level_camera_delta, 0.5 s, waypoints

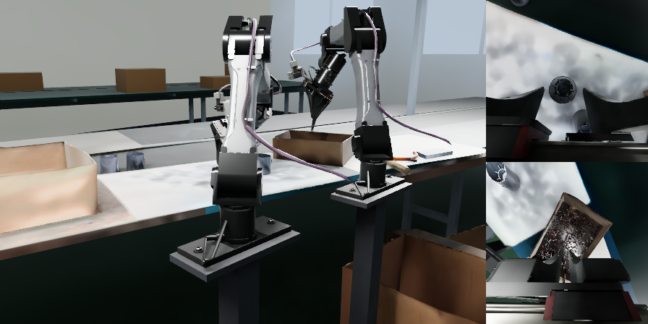R 230 187 1387, -54 84 -5, -7 1 100, 14. L -40 285 1206, -57 63 52, 66 -1 75, 84. Camera 331, 0 24 97, 100 0 0

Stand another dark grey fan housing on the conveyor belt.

R500500500500500500499 L499504500498500500460
